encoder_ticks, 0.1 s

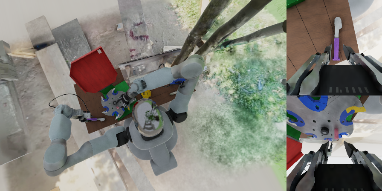R joints -95 -72 82 127 -68 6 18, 222 168 605, -13 69 -72, -98 -19 0, 47. L joints 61 38 1 -107 -36 -27 67, 219 448 485, -26 -21 -94, -92 34 18, 36. Camera 51 23 1626, 17 -7 -98, -37 -93 0
970,1231,2983,3496,1274,2120,2247,47,2738,2478,2054,832,1638,1745,2811,36

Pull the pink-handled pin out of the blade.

952,1236,3002,3494,1272,2134,2236,48,2738,2478,2054,832,1638,1745,2811,36
